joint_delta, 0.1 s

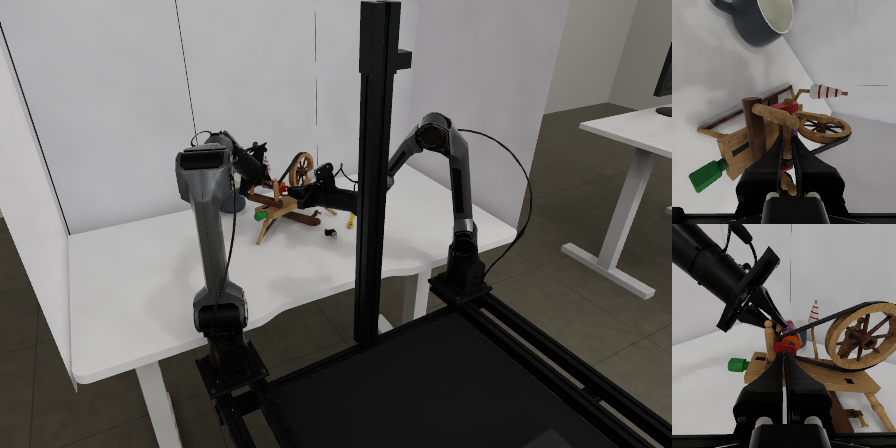R joints 49 103 -41 17 -55 -9, 353 7 152, 82 56 -8, 56 -83 -2, 0. L joints -23 100 -81 -37 41 -33, 415 62 167, 40 -59 -70, 40 -58 71, 11. Camera -711 420 705, 77 -40 -50, -46 -89 0

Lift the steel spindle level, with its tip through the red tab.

L499502499497495504493
